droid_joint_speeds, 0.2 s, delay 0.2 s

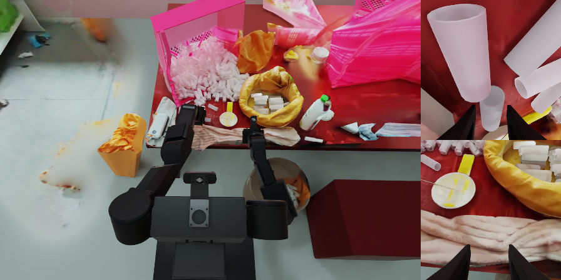R joints -17 22 18 -104 -20 -18 63, 502 -224 126, 76 6 -65, 8 -100 0, 38. L joints 60 14 18 21 67 57 -19, 639 15 23, 34 -36 -87, 91 -11 40, 30. Camera -144 -30 1198, 48 0 -88, 2 -100 0

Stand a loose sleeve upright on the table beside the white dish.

[0.00, 0.00, 0.00, 0.00, 0.00, 0.00, 0.00, 0.62, -0.01, 0.01, -0.02, 0.01, 0.00, 0.00, -0.01, 0.69]
